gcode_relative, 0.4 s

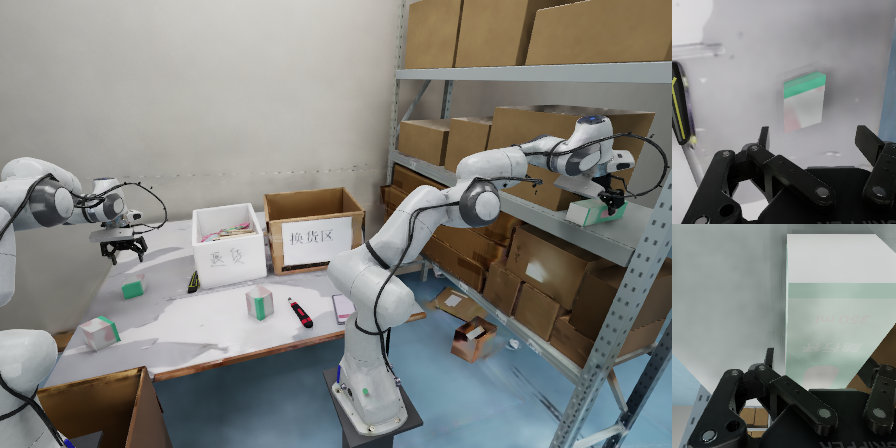R 77 -1258 400, 1 -50 -87, 100 3 0, 82. L 700 321 137, 0 0 -100, 8 100 0, 88. Camera -607 -98 808, 86 -29 -41, -32 -95 0

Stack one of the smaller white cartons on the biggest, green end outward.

T1 G91 G1 X-1.0 Y42.8 Z61.2 A-0.1 B-0.1 C0.0 S82.2
T2 G91 G1 X0.0 Y0.0 Z0.0 A0.0 B0.0 C0.0 S88.4
